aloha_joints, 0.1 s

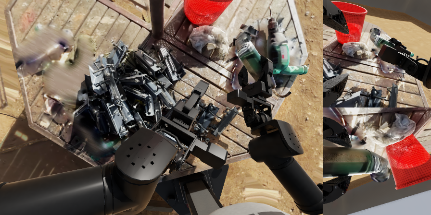R joints 17 -12 19 -106 49 41 -12, 451 -305 152, 88 -36 -32, 13 -45 88, 66. L joints 88 137 52 -135 17 37 11, 367 -41 259, 41 -68 -61, -61 28 -74, 92. Camera 343 116 752, 3 -4 -100, -24 -97 3
[1.533, 2.385, 0.914, -2.356, 0.305, 0.639, 0.197, 1.00, 0.289, -0.208, 0.323, -1.856, 0.852, 0.718, -0.207, 0.72]

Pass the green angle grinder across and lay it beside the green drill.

[1.533, 2.385, 0.914, -2.356, 0.305, 0.639, 0.197, 1.00, 0.200, -0.189, 0.306, -1.759, 0.781, 0.768, -0.255, 0.28]
